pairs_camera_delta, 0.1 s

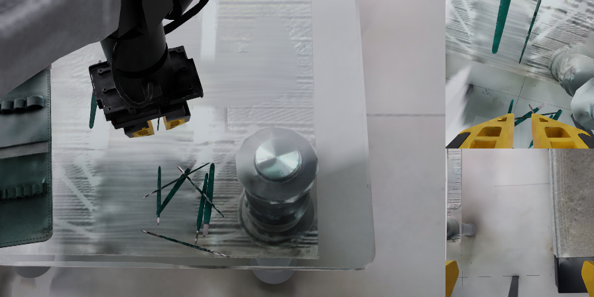R 390 -79 451, 7 -5 100, 100 3 -7, 94. L -72 -29 724, 5 44 89, 96 -27 8, 12. Camera 696, -6 -44 -89

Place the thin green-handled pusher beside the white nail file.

R: position x=+0 y=+0 z=+0 | L: position x=+11 y=+40 z=-38 rotation rx=-1.1 ry=-11.4 rz=-26.7 grip=+1
